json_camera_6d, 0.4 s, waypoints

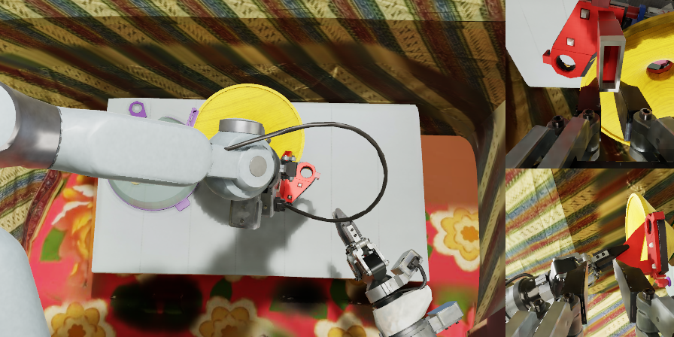R 143 80 1069, -49 -85 21, -6 28 96, 25. L 50 -2 1131, 24 1 97, -97 -10 24, 13. Camera 1316, 0 -27 -96
{"right": {"position": [0.143, 0.080, 1.069], "rotation": [0.871, -0.455, 0.188, -0.062, 0.277, 0.959], "gripper": 0.025}, "left": {"position": [0.050, -0.002, 1.131], "rotation": [-0.098, 0.995, 0.013, -0.965, -0.098, 0.242], "gripper": 0.013}}

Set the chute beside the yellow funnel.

{"right": {"position": [0.143, 0.080, 1.069], "rotation": [0.871, -0.453, 0.188, -0.063, 0.276, 0.959], "gripper": 0.024}, "left": {"position": [0.051, -0.001, 1.133], "rotation": [-0.099, 0.995, 0.014, -0.965, -0.100, 0.242], "gripper": 0.000}}
